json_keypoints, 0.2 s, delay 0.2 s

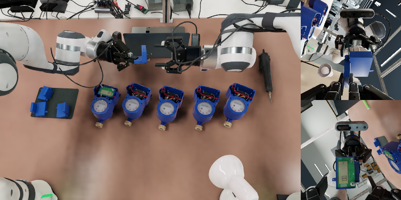R 520 45 275, 6 100 -6, -50 -3 -87, 74. L 513 129 254, -40 -89 23, 50 -1 87, 11. Camera 10 8 957, 42 7 -90, 5 -100 -5
{"right": {"points": [512.3, -74.4, 282.3, 543.1, 46.3, 315.3, 496.3, 43.9, 234.0]}, "left": {"points": [561.5, 235.4, 227.1, 520.8, 128.8, 267.5, 505.4, 129.1, 240.9]}}

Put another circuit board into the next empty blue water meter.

{"right": {"points": [519.4, -74.1, 283.2, 551.2, 45.9, 318.2, 503.7, 45.2, 236.9]}, "left": {"points": [563.8, 238.8, 226.6, 520.8, 132.7, 264.2, 510.7, 132.6, 246.6]}}
